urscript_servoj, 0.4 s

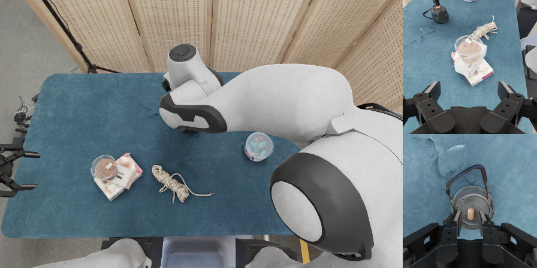R joints 8 27 23 -114 -15 137 -45, 523 61 104, -1 0 -100, 66 -75 0, 26. L joints 12 -3 49 -137 -26 98 105, 256 493 215, 15 -69 -71, -98 -22 0, 85. Camera 140 -3 854, 37 2 -93, 5 -100 0
servoj([0.1482, 0.4705, 0.4071, -1.9835, -0.2690, 2.3951, -0.7872]) # right
rq_move(178) # right
servoj([0.2166, -0.0601, 0.8616, -2.3910, -0.4470, 1.7051, 1.8349]) # left
rq_move(1) # left

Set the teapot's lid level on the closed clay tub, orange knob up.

servoj([0.1546, 0.5068, 0.3933, -1.9915, -0.2929, 2.4400, -0.7725]) # right
rq_move(185) # right
rq_move(0) # left
